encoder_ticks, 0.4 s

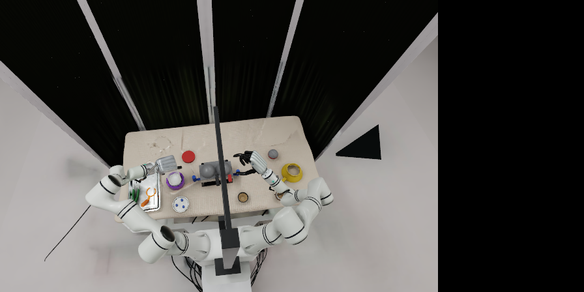R joints 33 -89 9 -77 -111 95 26, 339 -90 312, -9 99 -9, 48 12 87, 91, tips -22 69 140, -32 145 150, -43 76 115, -55 77 96, -72 81 90. L joints -59 -53 12 -77 126 55 -11, 411 252 166, 0 -1 -100, 26 -96 1, 73, tips 14 75 135, 30 134 155, 28 82 89, 43 83 79, 60 85 70. Camera -151 24 1340, 51 -3 -86, -9 -100 -2
2418,1037,2147,1177,782,3124,2342,91,-22,69,140,-32,145,150,-43,76,115,-55,77,96,-72,81,90,1374,1444,2183,1175,3478,2672,1923,73,14,75,135,30,134,155,28,82,89,43,83,79,60,85,70

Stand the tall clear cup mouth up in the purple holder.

2418,1037,2147,1177,782,3124,2342,97,-22,70,140,-32,145,150,-43,76,115,-55,77,96,-72,81,90,1381,1429,2182,1182,3474,2668,1934,56,14,75,135,30,134,155,28,82,89,43,83,79,60,85,70
